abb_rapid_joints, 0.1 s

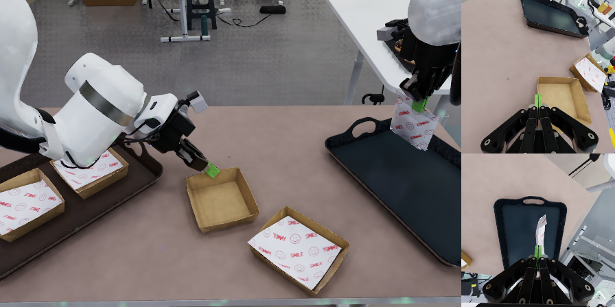R joints 8 -12 -2 -128 -12 121 -14, 512 -403 175, 9 -17 -98, 44 -88 20, 2. L joints -25 12 -2 -128 -66 135 95, 465 45 36, -9 -69 -72, -91 -24 34, 2. Camera -82 17 564, 75 -2 -66, -3 -100 0
T_ROB_R: MoveAbsJ [8.0,-12.4,-1.8,-128.4,-11.9,121.4,-14.2], vmax, fine, tool0;
T_ROB_R: g_MoveTo 2.5;
T_ROB_L: MoveAbsJ [-24.8,11.5,-2.0,-128.3,-66.3,135.2,95.1], vmax, fine, tool0;
T_ROB_L: g_MoveTo 2.1;

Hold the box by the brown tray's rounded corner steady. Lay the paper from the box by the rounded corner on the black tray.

T_ROB_R: MoveAbsJ [7.0,-7.8,-1.9,-128.7,-13.0,125.0,-9.0], vmax, fine, tool0;
T_ROB_R: g_MoveTo 0.0;
T_ROB_L: g_MoveTo 2.0;
